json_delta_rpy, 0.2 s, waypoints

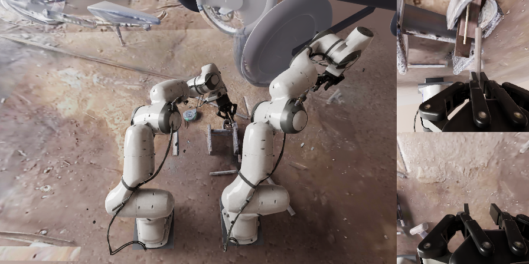R 563 -668 344, 0 1 -100, -3 -100 -1, 46. L 484 -214 155, -64 -41 -66, 38 -91 19, 12. Camera -164 11 1269, 46 -2 -89, -4 -100 1

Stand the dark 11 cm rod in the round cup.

{"right": {"position": {"x": 0.1, "y": 0.2, "z": 0.0}, "rotation": {"roll": 0.0, "pitch": 0.0, "yaw": -0.1}}, "left": {"position": {"x": 10.0, "y": -3.4, "z": 2.3}, "rotation": {"roll": -3.6, "pitch": 0.8, "yaw": 0.1}, "grip": 0.00}}
